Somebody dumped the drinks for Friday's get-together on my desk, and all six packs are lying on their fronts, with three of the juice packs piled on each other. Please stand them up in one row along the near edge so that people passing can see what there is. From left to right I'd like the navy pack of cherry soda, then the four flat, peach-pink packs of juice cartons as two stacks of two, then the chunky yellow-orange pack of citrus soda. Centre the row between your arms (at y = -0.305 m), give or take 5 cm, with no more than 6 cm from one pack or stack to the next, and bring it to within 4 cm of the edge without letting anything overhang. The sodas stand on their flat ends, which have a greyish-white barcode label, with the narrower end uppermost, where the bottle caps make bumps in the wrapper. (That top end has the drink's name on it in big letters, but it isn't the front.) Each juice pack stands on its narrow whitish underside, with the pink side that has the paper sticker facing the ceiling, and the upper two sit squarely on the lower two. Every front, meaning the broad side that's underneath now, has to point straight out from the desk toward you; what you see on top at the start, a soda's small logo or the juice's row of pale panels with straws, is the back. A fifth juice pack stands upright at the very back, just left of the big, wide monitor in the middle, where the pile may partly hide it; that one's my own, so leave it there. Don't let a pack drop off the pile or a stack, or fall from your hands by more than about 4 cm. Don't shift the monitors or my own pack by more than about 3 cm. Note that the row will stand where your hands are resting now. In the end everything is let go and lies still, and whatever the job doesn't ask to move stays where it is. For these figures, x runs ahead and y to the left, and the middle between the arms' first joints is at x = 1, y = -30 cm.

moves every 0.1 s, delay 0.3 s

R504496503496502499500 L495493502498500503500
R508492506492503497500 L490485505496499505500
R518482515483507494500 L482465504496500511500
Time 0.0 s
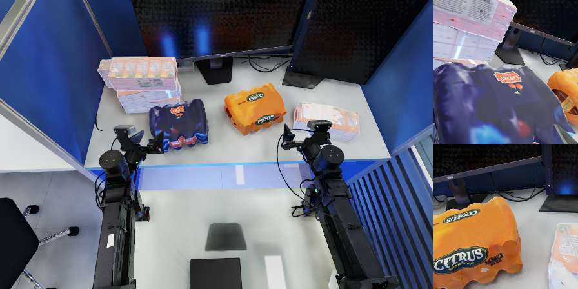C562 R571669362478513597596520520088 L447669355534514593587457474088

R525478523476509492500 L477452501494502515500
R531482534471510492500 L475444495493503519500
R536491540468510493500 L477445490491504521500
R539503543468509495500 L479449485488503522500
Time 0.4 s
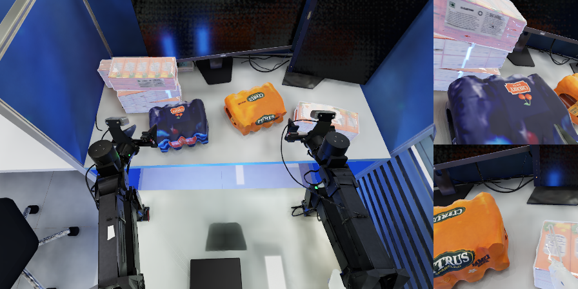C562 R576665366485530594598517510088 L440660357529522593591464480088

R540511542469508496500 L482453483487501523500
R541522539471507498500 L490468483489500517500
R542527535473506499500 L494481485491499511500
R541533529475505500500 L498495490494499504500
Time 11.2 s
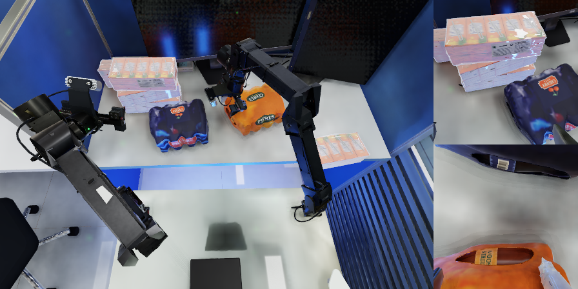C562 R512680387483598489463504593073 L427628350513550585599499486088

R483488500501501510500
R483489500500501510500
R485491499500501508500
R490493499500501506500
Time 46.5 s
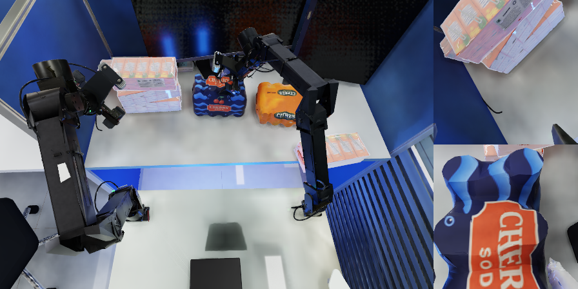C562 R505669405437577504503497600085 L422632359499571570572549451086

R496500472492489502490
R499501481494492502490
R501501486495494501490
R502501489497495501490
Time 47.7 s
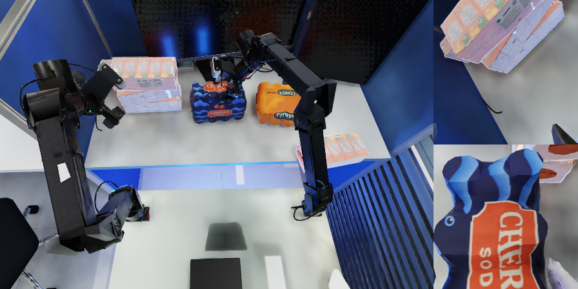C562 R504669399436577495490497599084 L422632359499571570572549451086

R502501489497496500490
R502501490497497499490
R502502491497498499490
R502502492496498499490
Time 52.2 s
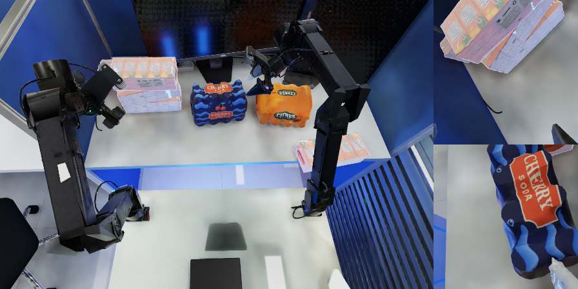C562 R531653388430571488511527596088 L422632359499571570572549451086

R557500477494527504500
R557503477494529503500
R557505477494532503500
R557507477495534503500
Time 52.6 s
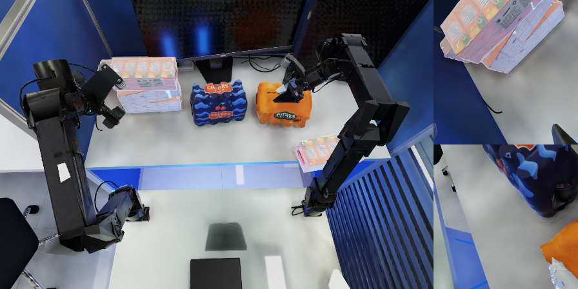C562 R555652376426567500540545580088 L422632359499571570572549451086

R556507477496536503500
R556507476496537504500
R554508476498537505500
R552509476499537506500
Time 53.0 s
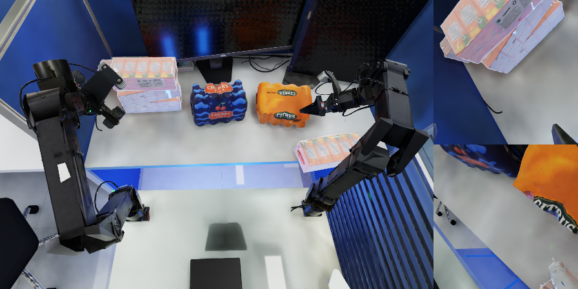C562 R578656364429567523568557546088 L422632359499571570572549451086

R550510476500537507500
R549511475501537508500
R547516473503536510500
R545521471505535512500
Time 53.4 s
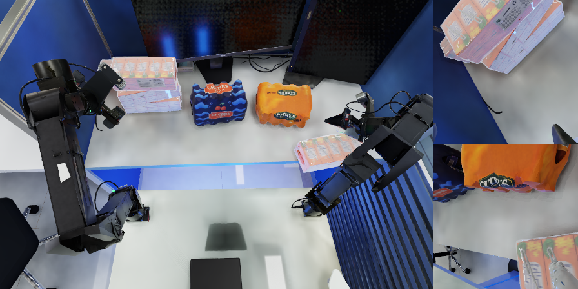C562 R598660352442564550574567499088 L422632359499571570572549451086

R536531471507532514500
R529539472509530515500
R513546479511524516500
R500551486512519515500
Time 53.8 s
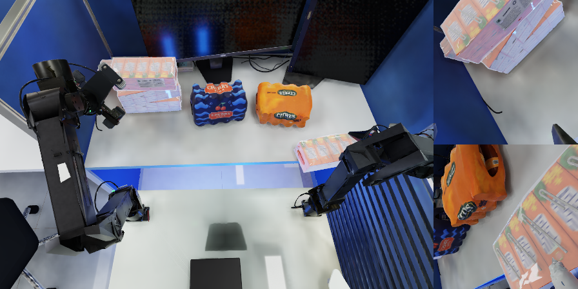C562 R614668340460555574547581465088 L422632359499571570572549451086

R495546494510511508500
R496541498507505501500
R501529500503502495500
R504520499501501492500
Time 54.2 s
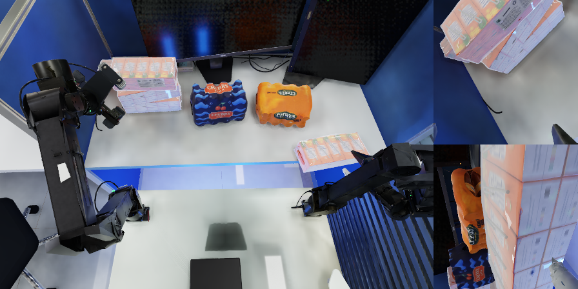C562 R615685333471534589505594466088 L422632359499571570572549451086

R506511499500501492500
R505507500500500493500
R505504500500500494500
R505504500500500494500
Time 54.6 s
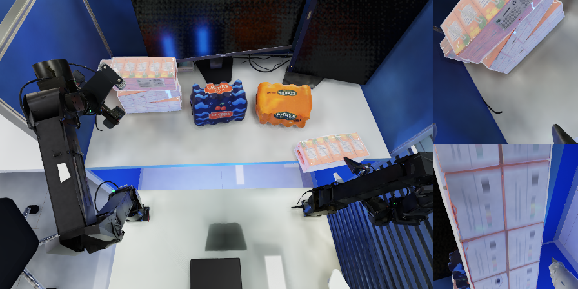C562 R613694333472529591500595470088 L422632359499571570572549451086

R505504500500500494500
R505504500500500494500
R504503500500500495500
R502502500500500497500
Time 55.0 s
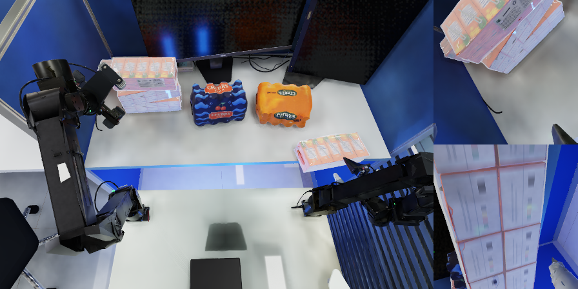C562 R613694333472530591501595469088 L422632359499571570572549451086

hold
hold
hold
hold
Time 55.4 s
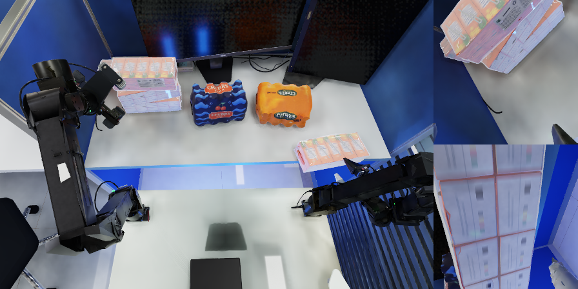C562 R614695333474531591505595470088 L422632359499571570572549451086

R500500502501500500500
R499501505502500500500
R498504510504500500500
R497506514506500500500
R497505517507500500500
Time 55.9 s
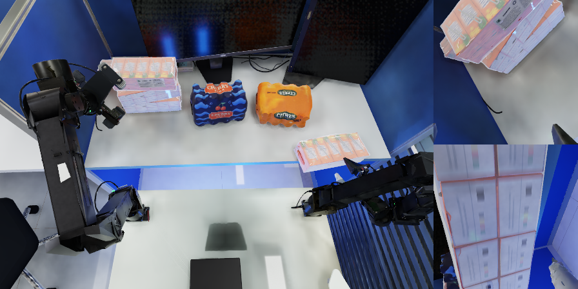C562 R614695333474530592506595470088 L422632359499571570572549451086

R497504518507500500500
R497503518507501500500
R497502517507501501500
R498502512506501501500
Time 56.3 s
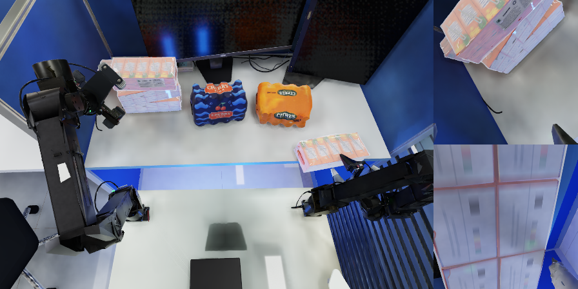C562 R612697339473523593505597478088 L422632359499571570572549451086

R499501508504501500500
R500500504
hold
R500501500500500501462
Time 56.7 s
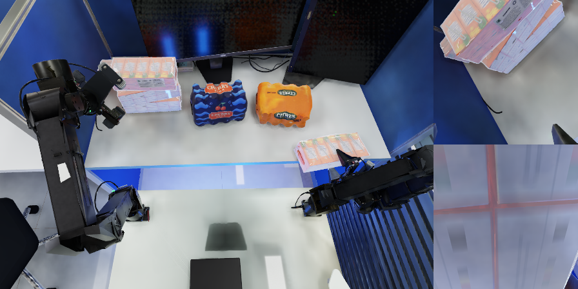C562 R611697344473515595504599486088 L422632359499571570572549451086

R499501500500500501462
R499500500500500501477
R500499500500500501480
R500499500500500501479
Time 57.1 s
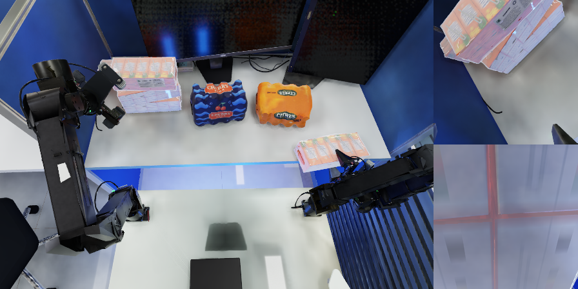C562 R611698345473514595505599487073 L422632359499571570572549451086

R500499500500500501479
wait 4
R501493501500502502490 L508494498502504500500
R502487501501503503490 L516488495504508500500
R503476502502504504490 L534475491510519499500
R507465503503506505490 L549468488514528498500
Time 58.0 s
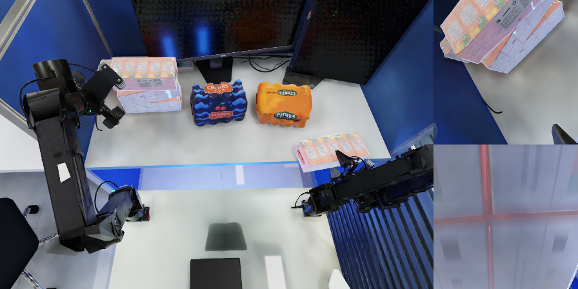C562 R611698345472514595505599487072 L422631359499571570572549451086

R509455505502506504481 L558466487517535498500
R510450507501506505482 L559468487518537498500
R505443513499501504482 L557469487520538498500
R499438518497496503490 L555468486522538498500
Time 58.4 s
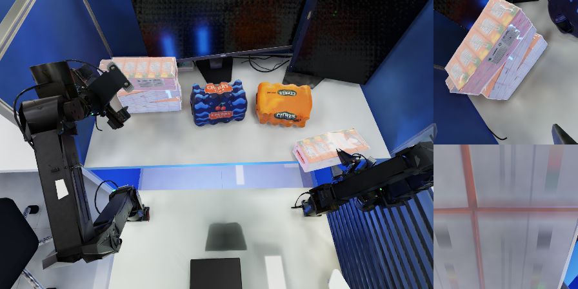C562 R610691345469516594507599486069 L435622355519560578559556442086

R485437521497492502490 L552468481523538498500
R476437522498492502490 L550468476524537498500
R467440521499491501490 L545466468525537497500
R463441520502491500490 L540465463525536497500
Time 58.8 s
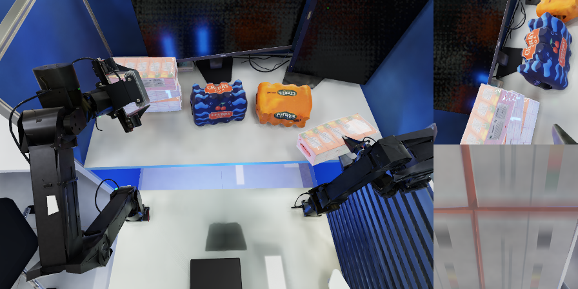C562 R607674348460524588517597481069 L456611350557540572529571436086

R458443518505491500490 L534463454526536496500
R453443516508490500490 L529461448526535495500
R450443513511488501490 L521460441527534494500
R448442510513486502490 L514462437527532494500
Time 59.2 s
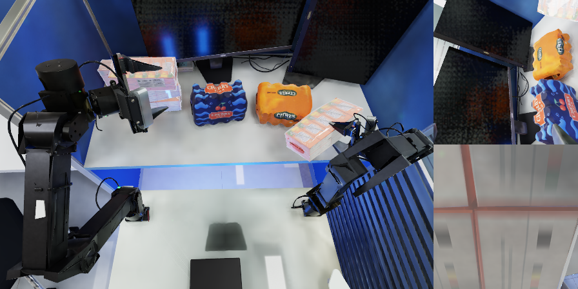C562 R591661351443541572533591474069 L473599338587519546505588454086

R447439506515485505490 L512469444523526494500
R445437502516483507490 L512476455518521495500
R444434497517482510490 L512487479510509497500
R444431494517481511490 L512495495504502499500
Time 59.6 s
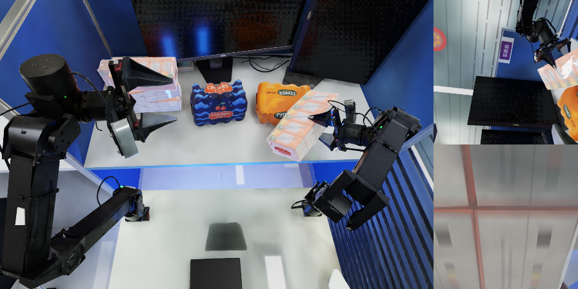C562 R572651349435552555548585477069 L481584316600504507498599486086

R445427489517480513490 L508500504
R446424485517479516490 L504500505
R448421480517480518490 L501499503
R450418477516480520490 L501499502
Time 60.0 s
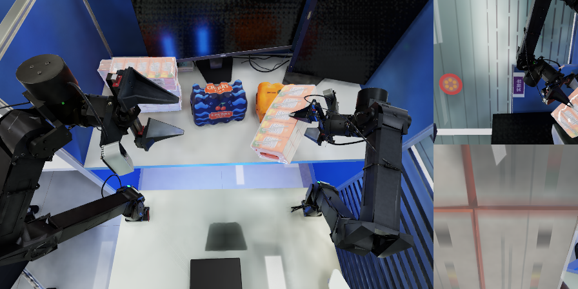C562 R555640344426553541553584487069 L486580306600500491499600499086

R454413474516481522490
R456409472516481524490 L501500503
R459405470515482527490 L500500502
R462402469513483529490
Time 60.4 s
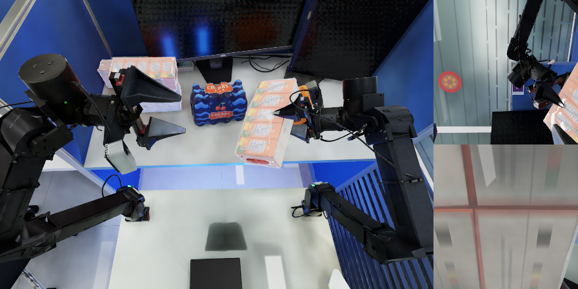C562 R539626335416547527547588495069 L486580307600501492499600499086

R464402467511484531490
R466402465509485532490
R468404464507487533490
R470404465507488534490
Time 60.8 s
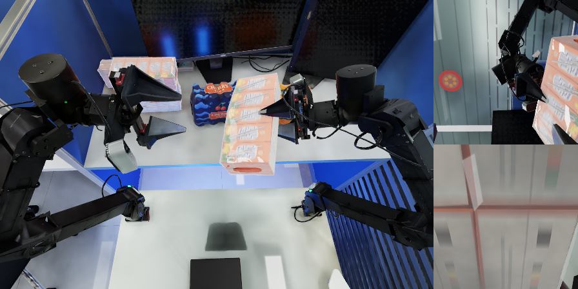C562 R526610323407536509536593496069 L486580307600500493499600499087

R479412475507492532490
R487418483507495531490
R497424494509499530490
R502425499510501530490
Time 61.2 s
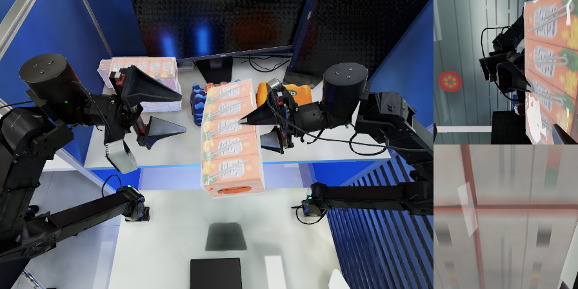C562 R513601309405529491529595493069 L486580307600501493499600499087

R504424500511501531490
R505424499510500531490
R505424498510499531490
R505424497510499531490
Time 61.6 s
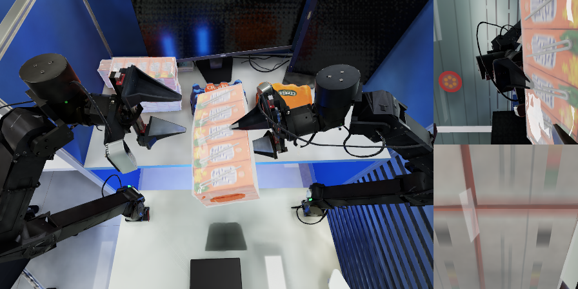C562 R510600307405529488530595492069 L486580307600500493499600499087

R504429497510499529490
R501439498509499526490
R498454501507499521490
R496466504506501516490
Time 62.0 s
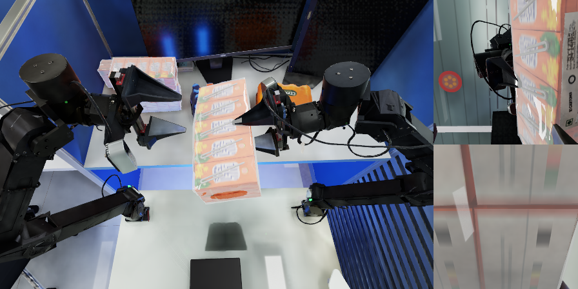C562 R511594307403522490523597493069 L486580307600501493499600499087

R497473506505503512490
R497477506505503511490
R498480505504503509490
R499482503503502508490
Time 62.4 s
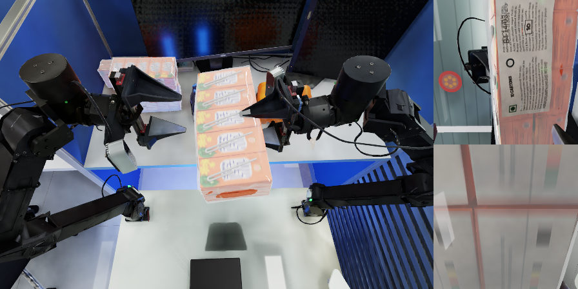C562 R511586305402511487512599497069 L486580307600501493499600499087

R499487502503501506490
R500491501502500504490
R500494501
R500497500
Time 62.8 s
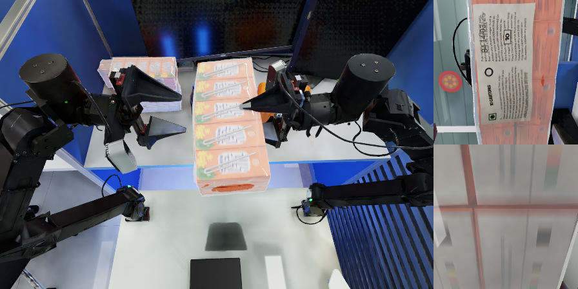C562 R511583306401506489506600499069 L486580307600501493499600499087

hold
R501498500
R501498500
hold
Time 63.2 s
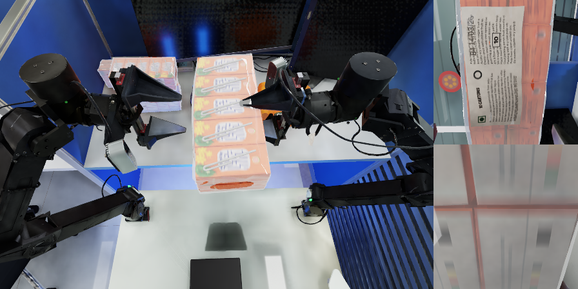C562 R510581307401504489504600500069 L486580307600501493499600499087

hold
hold
hold
hold
R501499500 L503500499
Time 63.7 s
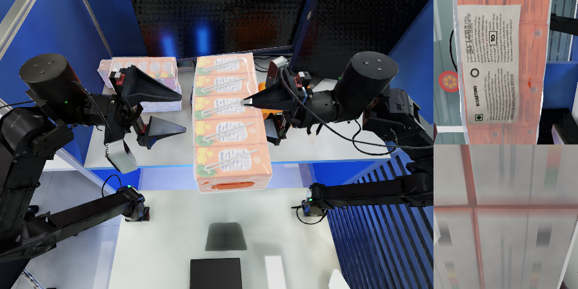C562 R510581307401503489503600500069 L486580307600500493499600499087

R503498499500501501490 L506500499
R504497499 L514500501
R505497500500502501490 L521500502
R503499501 L526500503500496500500
L528500503500496500500
L527499503500497499500
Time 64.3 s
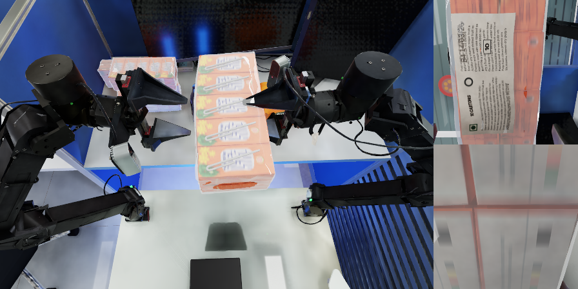C562 R511580306401502489502600500069 L490580306600501490499600499087

L526498503
L519497502
L512497501
L505497501
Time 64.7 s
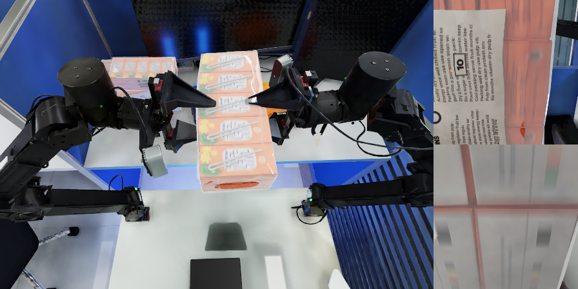C562 R512579306401502490502600501069 L501581306600502491498600500087

L502497502
L500498502500499500463
L500498501500499500463
L500500500499499500477
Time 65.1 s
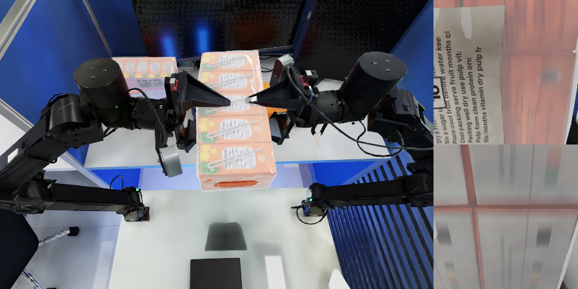C562 R512579306400501491501600500069 L505581306600501492499600500087

L500501501499499501481
L500501501499499501481
L500501500499499501481
hold
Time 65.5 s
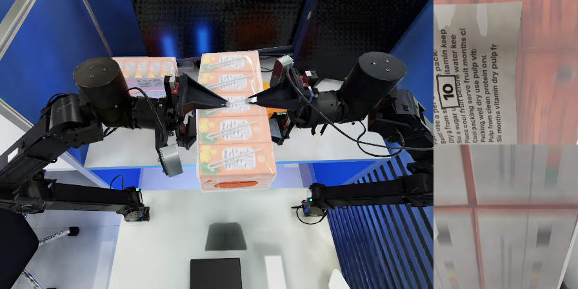C562 R512580306400502491502600500069 L505580306600501493499600500069

hold
hold
hold
R500500501500500500520
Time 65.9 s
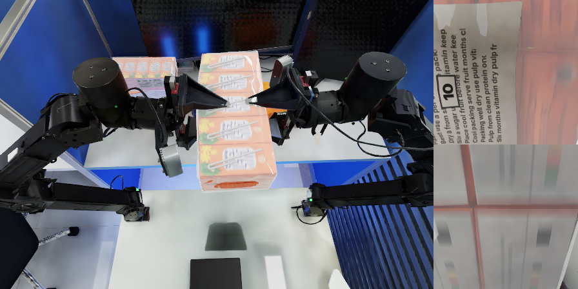C562 R512579306400502491502600500069 L505580306600501493499600500069

R500500501500500500520
R500502500500500499513
R499504499 L499497499
R500504499 L499497499
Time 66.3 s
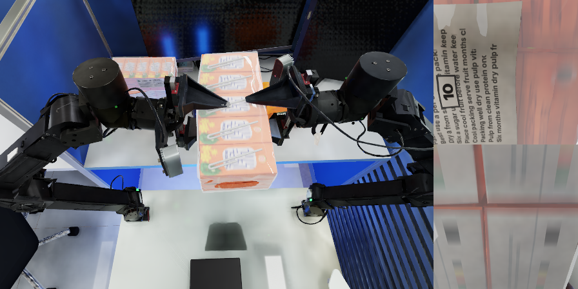C562 R512579306400500491500600500082 L505581306600502494498600500069

R500504499 L500498499
R500506499 L500498499
R500507499 L500498499
R499509500 L500497499
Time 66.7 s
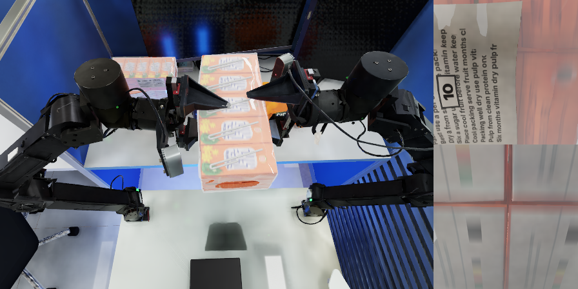C562 R512578307400500491500600500088 L505581306600502494497600499069

R499511500 L499498500
R498511500 L499497500
R498511500 L499496499
R497510500 L498495500
